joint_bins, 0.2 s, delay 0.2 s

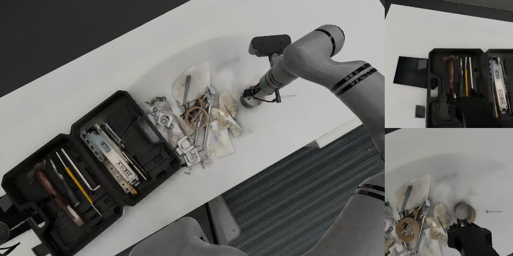R joints 24 53 -122 -73 -90 -75 204, 278 -462 86, -1 0 -100, -38 -92 1, 16. L joints -28 -74 98 112 114 106 -234, 298 296 142, 14 2 -99, 16 -99 0, 63. Camera 246 -192 706, 6 -5 -100, -49 -87 1

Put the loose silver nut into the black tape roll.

127 129 128 134 128 129 125 0 128 128 128 128 128 128 128 254
